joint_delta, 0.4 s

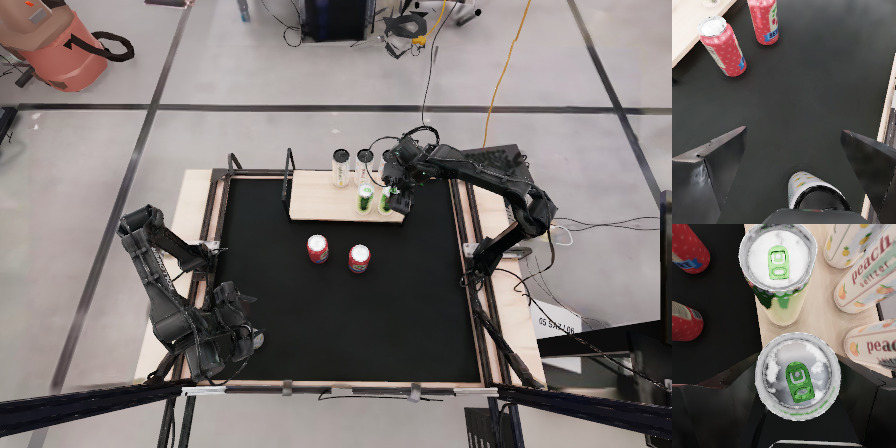R joints -37 91 75 -52 -11 -25, 198 -153 161, 8 41 -91, 98 -19 0, 53. L joints -59 88 75 -72 -41 -81, -187 220 194, 27 -60 -75, -91 -41 -1, 76. Camera -292 9 1032, 40 1 -92, 1 -100 0

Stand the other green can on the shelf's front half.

R500500498503500500485 L364554528450464381501
